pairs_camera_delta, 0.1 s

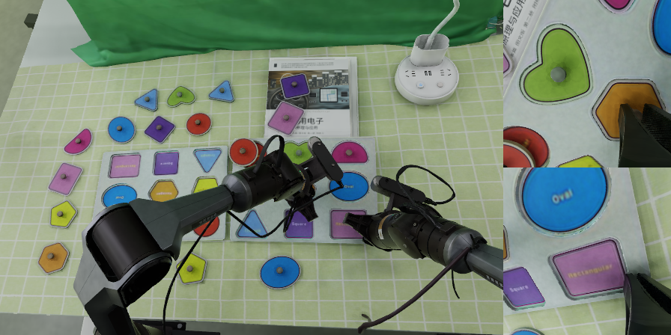R 236 130 811, -2 18 98, 93 37 -5, 5. L 99 45 846, 25 14 96, 47 85 -25, 16. Camera 837, -12 -41 -90

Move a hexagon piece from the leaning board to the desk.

R: position x=+2 y=+4 z=+3 rotation rx=-0.6 ry=+0.4 rz=+0.0 grip=-1 | L: position x=-4 y=+5 z=+5 rotation rx=-0.9 ry=-0.6 rz=+0.4 grip=-6
